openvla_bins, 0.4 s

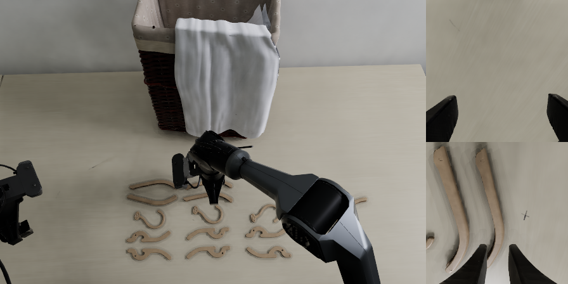R 3 93 867, 7 34 94, -3 -94 34, 18. L -431 166 738, -2 46 89, 54 75 -38, 80. Camera 855, 1 -48 -88

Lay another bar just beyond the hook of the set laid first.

163 138 117 123 149 179 86 128 128 128 128 128 128 205
